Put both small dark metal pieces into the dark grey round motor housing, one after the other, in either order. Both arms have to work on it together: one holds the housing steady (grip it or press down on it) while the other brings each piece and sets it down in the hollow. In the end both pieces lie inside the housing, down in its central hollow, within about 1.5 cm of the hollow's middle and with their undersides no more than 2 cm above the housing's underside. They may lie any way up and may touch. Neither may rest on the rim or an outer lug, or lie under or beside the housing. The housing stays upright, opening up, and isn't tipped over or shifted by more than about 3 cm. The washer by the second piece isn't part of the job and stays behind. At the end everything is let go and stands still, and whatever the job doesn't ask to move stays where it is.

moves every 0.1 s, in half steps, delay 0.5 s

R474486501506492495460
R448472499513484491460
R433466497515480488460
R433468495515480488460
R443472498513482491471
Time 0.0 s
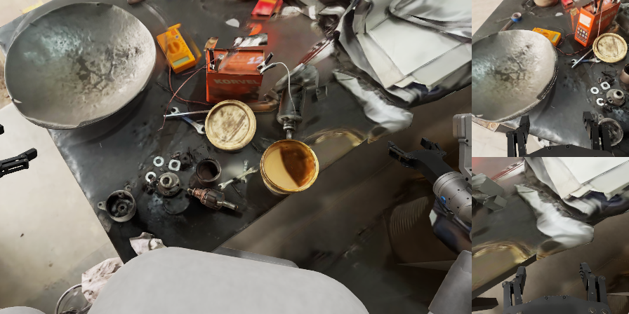C570 R592675325487560579599503513073e572662202 L400638308542556571585503447073e392632191

R443474496513482491488
R437470496515480488500
R441474496513482491500
R441476494513482491500
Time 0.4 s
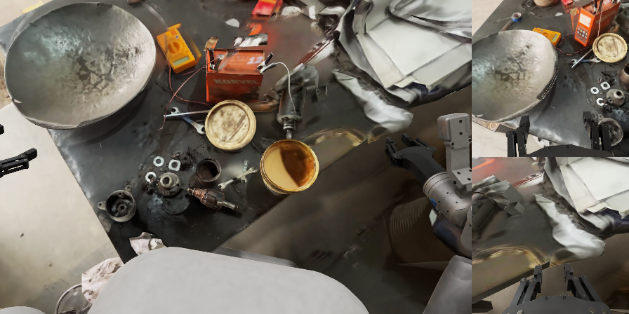C570 R581668325482553583596494526013e571662199 L400638308542556571585503447073e392632191

R435476493515480488500
R443480492513484491500
R443484490513484491500
R435482489515480488500
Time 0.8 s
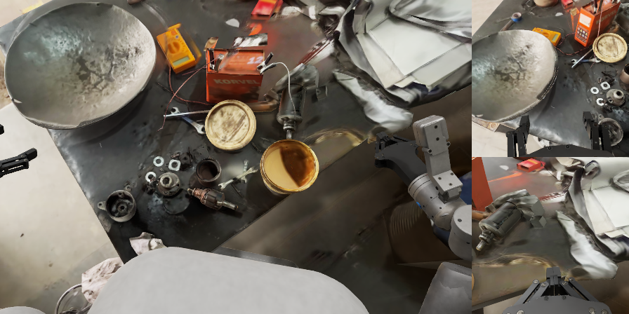C570 R571663324475547585592485536000e570661196 L400638308542556571585503447073e392632191

R443486490511482491500
R442490486513482491500
R434490483517480488500
R442494484511484491500
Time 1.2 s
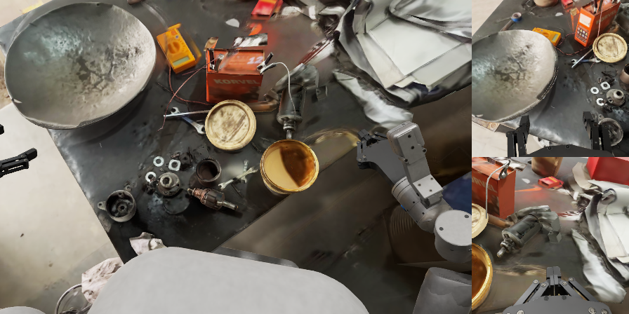C570 R559658323468540586586474545000e570660193 L400638308542556571585503447073e392632191

R442496484511484491500
R434494481515480488500
R442498480513482491500
R444502480513482491500
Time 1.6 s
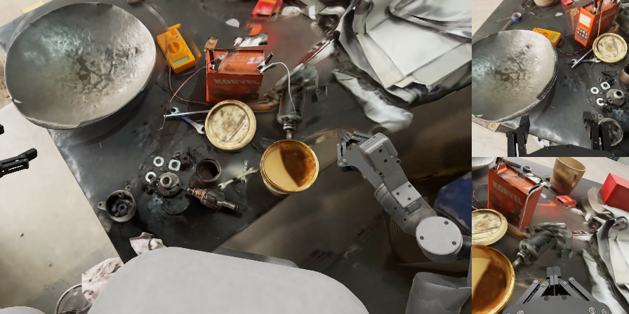C570 R547655321459534585577463552000e570660190 L400638308542556571585503447073e392632191

R435506476515480488500
R441506478511482491500
R441510476511484491500
R437510472513482489500
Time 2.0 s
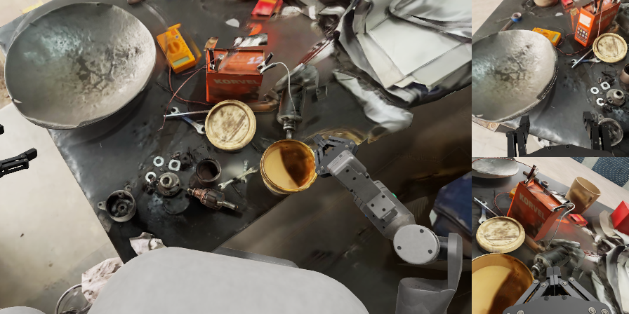C570 R534653318451529582567452557000e570658187 L400638308542556571585503447073e392632191

R439512472511482491500
R441512474513482491500
R435516472513480489500
R441514474511482491500
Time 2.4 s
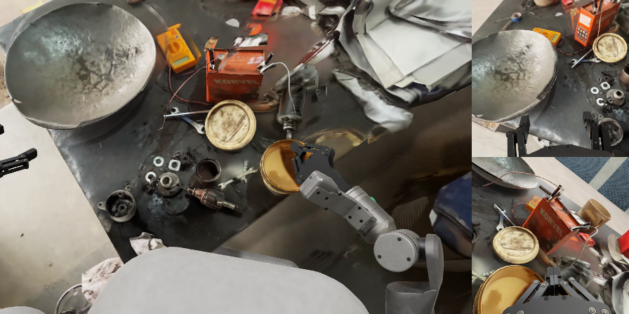C570 R523654314443524578555441559000e572657185 L400638308542556571585503447073e392632191

R441512478513482491500
R437516476515480488500
R441514478511482491500
R441516478511482491500
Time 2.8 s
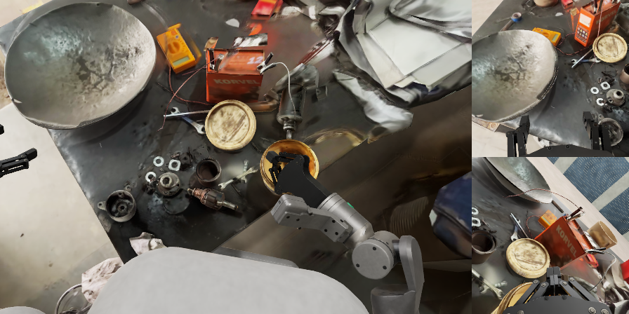C570 R509656308434522572541430559000e573656185 L400638308542556571585503447073e392632191

R435518476515480488500
R444516480513484491500
R444516482513484493500
R437520478515480490500
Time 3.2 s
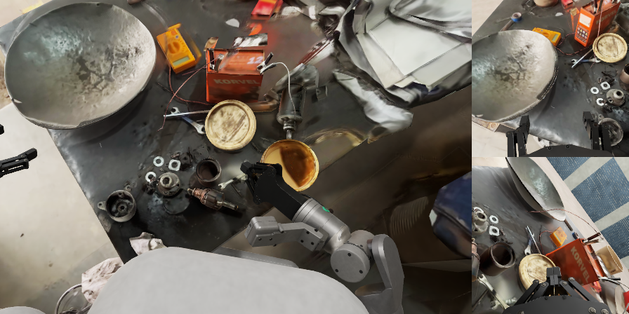C570 R497658303426520564528422556000e574657187 L400638308542556571585503447073e392632191

R442520482513482491500
R442520484513482491500
R438524480515480488500
R444520484513482491500
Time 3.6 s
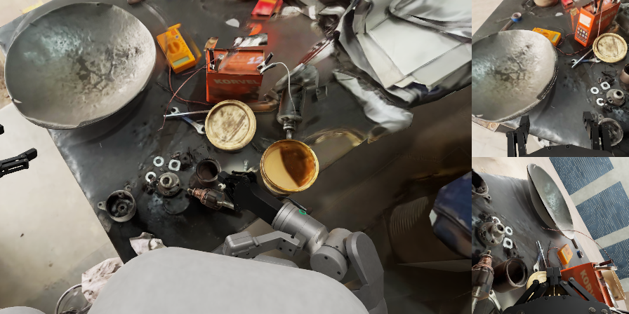C570 R485662299420520557515415550000e574658190 L400638308542556571585503447073e392632191

R444522484513482493500
R438528482515480490500
R444526484513482491500
R446524485513484491500
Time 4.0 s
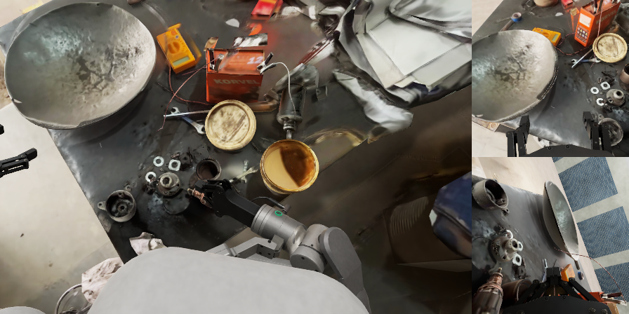C570 R474666295415521549503410544000e573660195 L400638308542556571585503447073e392632191

R440530484515482488500
R444528486513482491500
R446526487513482491500
R448526487513484491500
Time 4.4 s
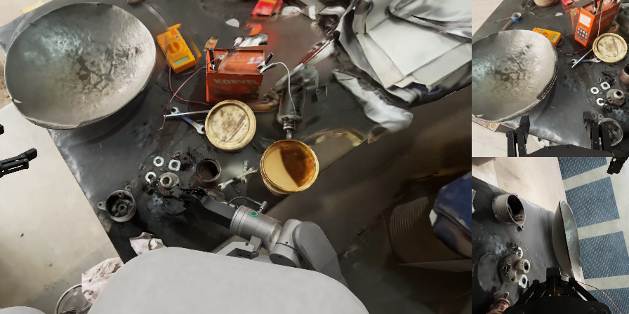C570 R463671291411522540492406534000e570662202 L400638308542556571585503447073e392632191

R454522487511486493500
R465518490509488493500
R471514493508490495500
R475510494506492495500
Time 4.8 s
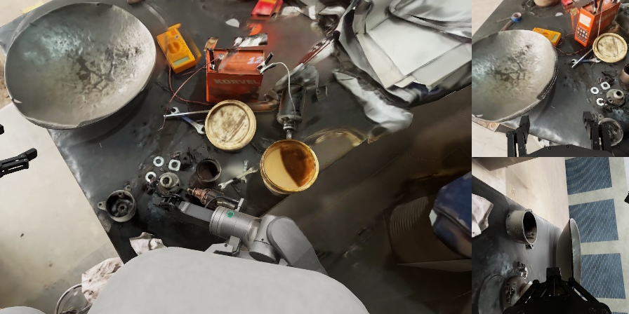C570 R452677288408525531481404523000e566664209 L400638308542556571585503447073e392632191

R481510496504494496500
R484508498504494498500
R488508497504496498500
R488508497504496498500
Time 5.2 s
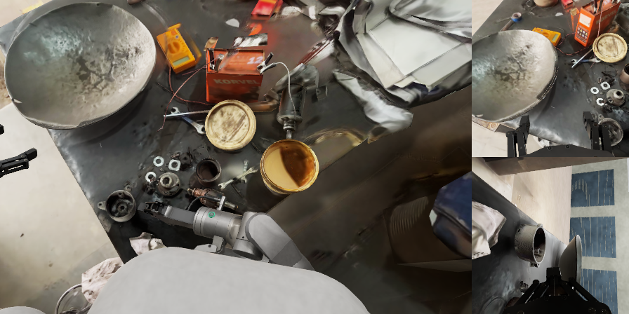C570 R443681286407528524474404513000e563665215 L400638308542556571585503447073e392632191

R488506497e504498522
R488506497504496498500e506496523
R492508497504496498500
R496504500
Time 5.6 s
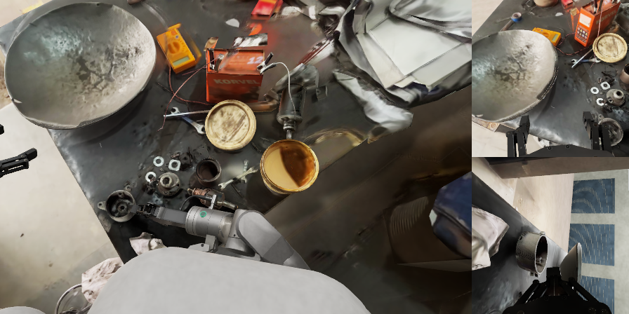C570 R440683285407530521472405509000e561665218 L400638308542556571585503447073e392632191

hold
hold
hold
hold
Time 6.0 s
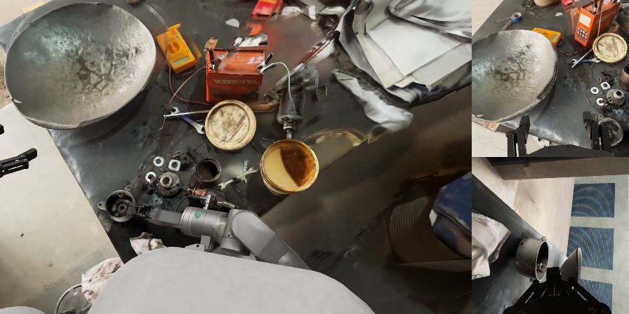C570 R437684284407530520470405506000e561665221 L400638308542556571585503447073e392632191

R496506500 L500500500500500500460
R492508499 L500500500500500500460
R492508499 L502500500500500500460e495476486
R492506501 L502500500500500500476e492470485
R492508501 L498504498498500502488
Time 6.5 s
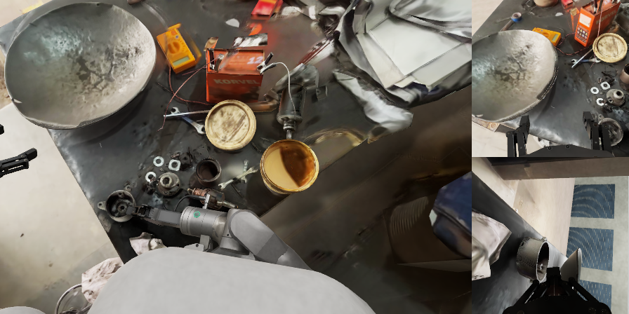C570 R437684284407530519470405506000e561664222 L400638308542556571585503447073e392632191

R492506501e504498516
R494506501e508496517 L500500500
R498506500 Le495478490
R500506500 L500498500e495474488
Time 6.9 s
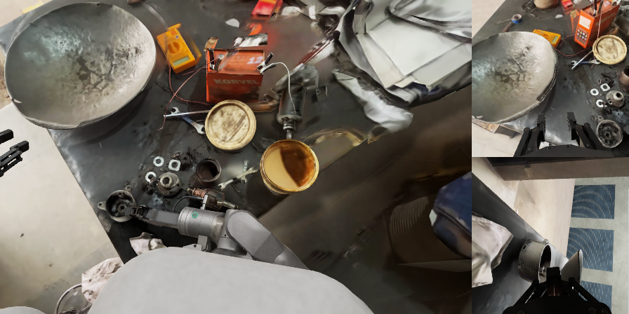C570 R436685284407530519470405506000e560665222 L400638308543556571585503447026e392630190

R500506500 L500502498
R502508500
R502508500 L502500502
R502508502e509496511
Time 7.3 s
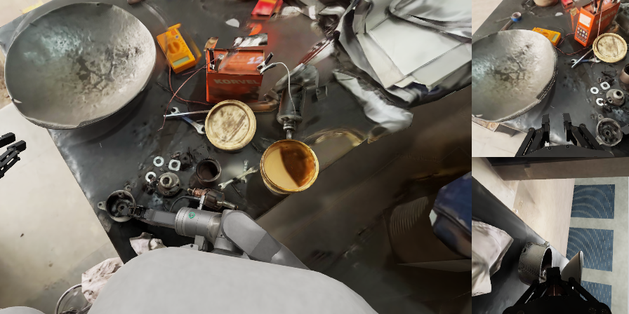C570 R434687284407530519470405506000e560664224 L400638308543556571585503447019e391628189

R502508502e509496513 L504500500e497484494
R502510502 Le495482492
R500508500
R502510500
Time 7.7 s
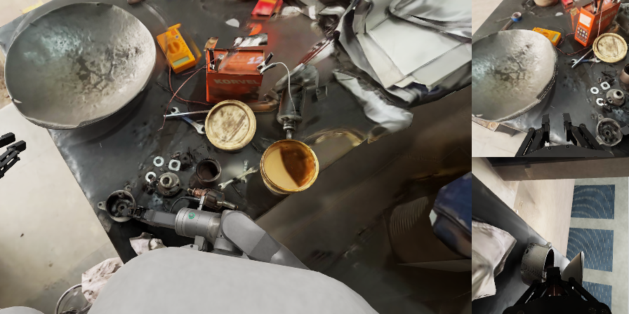C570 R434687284407530519470405506000e561664225 L400638308542557571585503447019e391625188

R502512500 L502498502
R502514500
R502514500
R504514500e507498507
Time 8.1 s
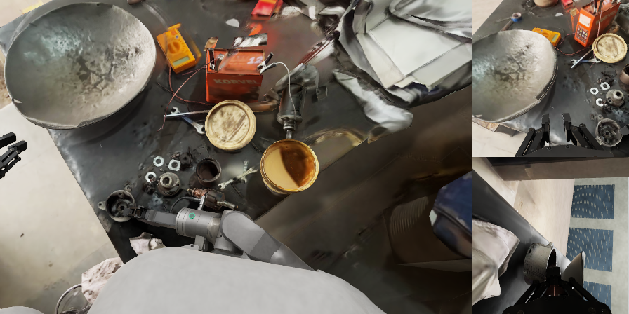C570 R434688284406530519471405506000e561664226 L400639308542557571585503447019e390623187

R504512500e507498507
R506514499
R506514499
R506512499
